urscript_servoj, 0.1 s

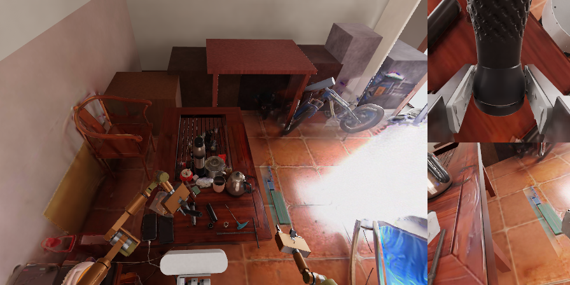R joints 106 -92 -57 -116 32 35 -2, 429 -470 102, 92 0 -39, -14 -94 -31, 84. L joints -7 87 -61 -51 -66 100 77, 541 83 125, -32 -47 -82, -83 56 0, 32. Camera -40 -24 1272, 70 -5 -71, -4 -100 3
servoj([1.8552, -1.5995, -0.9945, -2.0253, 0.5607, 0.6047, -0.0286]) # right
rq_move(1) # right
servoj([-0.1244, 1.5108, -1.0693, -0.8963, -1.1496, 1.7440, 1.3475]) # left
rq_move(159) # left

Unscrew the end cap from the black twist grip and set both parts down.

servoj([-0.1191, 1.5099, -1.0676, -0.9026, -1.1479, 1.7475, 1.3389]) # left
rq_move(255) # left
